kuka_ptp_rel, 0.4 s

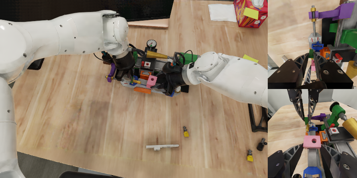R joints 6 -51 -39 -80 73 1 34, 483 -58 118, 12 69 -71, 98 -18 -1, 47. L joints -15 -72 41 -69 125 -17 56, 479 45 146, -6 -26 -96, 98 -18 -1, 14. Camera 81 -15 802, 47 6 -88, 13 -99 0

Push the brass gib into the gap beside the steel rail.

R: PTP_REL {A1 -1.00, A2 -0.65, A3 -0.05, A4 1.36, A5 -0.01, A6 -0.67, A7 0.21}
R: GRIP(43.5)
L: GRIP(0.0)
